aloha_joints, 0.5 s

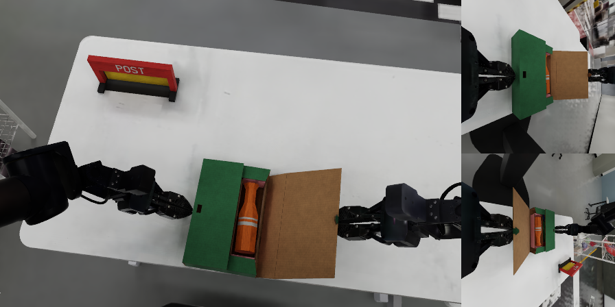R joints -80 -66 124 -103 -42 -6 27, 329 -166 131, 3 69 -72, 100 -5 0, 0. L joints -52 51 -103 -68 35 -23 -37, 342 158 33, -4 -74 -67, -100 4 1, 0. Camera 141 28 926, 37 4 -93, 12 -99 0
[-0.907, 0.884, -1.799, -1.195, 0.609, -0.399, -0.646, 0.00, -1.395, -1.149, 2.172, -1.793, -0.726, -0.099, 0.464, 0.00]

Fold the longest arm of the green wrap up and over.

[-0.907, 0.883, -1.797, -1.195, 0.608, -0.401, -0.645, 0.00, -1.441, -1.107, 2.100, -1.966, -0.799, 0.095, 0.399, 0.00]
